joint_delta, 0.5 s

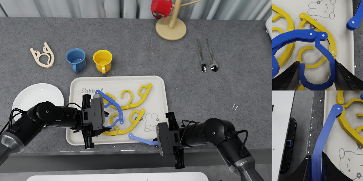R joints 18 60 -42 36 64 -94, 159 -133 80, 7 56 -82, 98 10 15, 12. L joints -29 80 -52 -53 46 91, 234 40 84, 18 -65 -74, -98 -9 -16, 46. Camera 12 -16 745, 45 -7 -89, -5 -100 6

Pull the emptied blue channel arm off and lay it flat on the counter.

R327524500538489471488 L466459561484409355456
